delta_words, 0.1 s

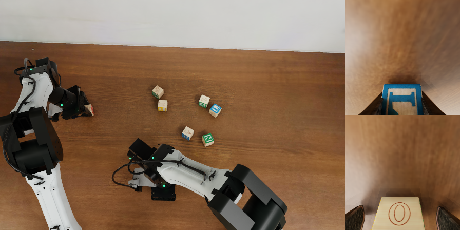R -17 892 184, 1 100 -1, 3 1 100, 66. L -285 888 439, 42 90 8, -20 0 98, 30. Camera 906, 1 90 43, 100 -1 0

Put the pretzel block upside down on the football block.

R left 9 up 29 away 9 tipaway 1 cw 1 tipleft 3 open 1 L left 2 up 32 away 9 tipaway 4 cw 1 tipleft 1 close 12
